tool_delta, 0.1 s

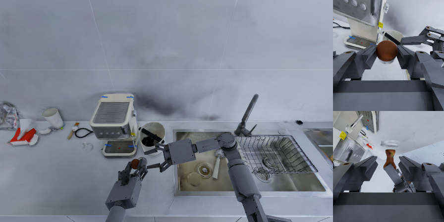R -79 636 369, -92 38 -3, 22 48 -85, 48. L -131 633 348, 6 41 91, 95 -31 8, 41. Base. Camera 988, 0 68 73, 100 0 0

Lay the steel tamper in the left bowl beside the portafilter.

R502500507501500501502 L500500500500500500459 B500500500
